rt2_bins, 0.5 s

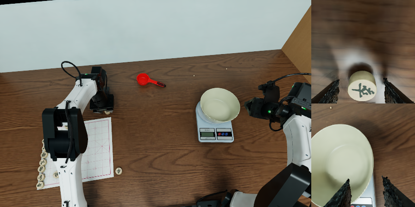R 338 -399 178, 67 12 -74, -13 -95 -27, 32. L 466 193 20, 3 0 -100, 1 -100 0, 39. Camera 23 -15 813, 50 -3 -87, -10 -99 -2

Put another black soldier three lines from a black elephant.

0 128 128 128 128 128 128 166 127 128 128 128 128 128 146
